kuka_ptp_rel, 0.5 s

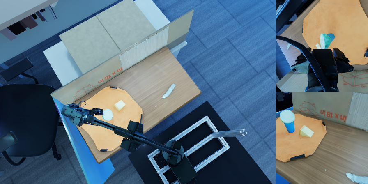R joints 37 43 -44 -15 118 -120, 328 203 151, -24 -45 -86, 41 76 -51, 55. Camera 126 110 960, 22 -14 -96, -54 -84 0

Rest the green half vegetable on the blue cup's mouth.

END
